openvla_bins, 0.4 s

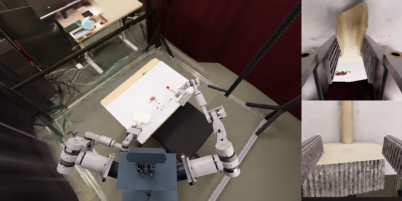R 274 -79 1513, -2 13 99, 61 -79 11, 71. L -112 226 1403, 18 -21 96, -96 -24 13, 25. Camera 1373, -1 -46 -89

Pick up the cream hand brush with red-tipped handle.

115 123 140 132 121 128 194 128 128 128 128 128 128 0
